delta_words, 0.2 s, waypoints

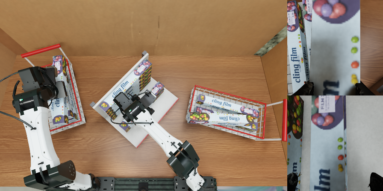R 1 855 235, 27 85 45, 75 11 -65, 74. L -377 715 275, -10 86 50, 99 1 17, 37. Camera 988, 0 95 32, 100 0 0

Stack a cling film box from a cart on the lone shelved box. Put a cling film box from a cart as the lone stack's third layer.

R right 23 up 43 near 3 tipaway 1 tipleft 2 close 1 L right 69 up 35 near 24 tipaway 1 cw 10 close 37
